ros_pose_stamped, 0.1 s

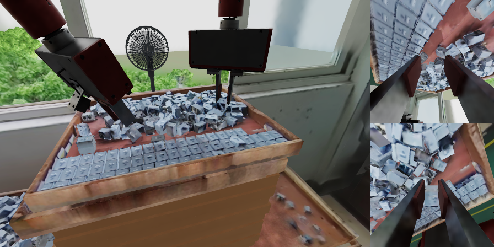R 458 -188 67, 2 -2 -100, -58 -81 1, 19. L 418 48 69, 24 -33 -91, 80 61 -1, 34. Base. Head -14 30. Camera 85 -11 223, 85 -18 -49, -22 -97 -2
right_pose: {position: {x: 0.4581, y: -0.1877, z: 0.0666}, orientation: {x: 0.952, y: -0.307, z: 0.012, w: 0.008}}
right_gripper: {position: 0.0188}
left_pose: {position: {x: 0.4180, y: 0.0477, z: 0.0687}, orientation: {x: 0.433, y: 0.876, z: -0.099, w: 0.186}}
left_gripper: {position: 0.0335}
base: {forward: 0.0000, left: 0.0000, turn_left: 0.000}
head: {pan: -0.245, tilt: 0.521}

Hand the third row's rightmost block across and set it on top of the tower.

right_pose: {position: {x: 0.4673, y: -0.1364, z: 0.0734}, orientation: {x: 0.938, y: -0.345, z: 0.016, w: 0.007}}
right_gripper: {position: 0.0000}
left_pose: {position: {x: 0.4180, y: 0.0478, z: 0.0689}, orientation: {x: 0.433, y: 0.876, z: -0.099, w: 0.186}}
left_gripper: {position: 0.0330}
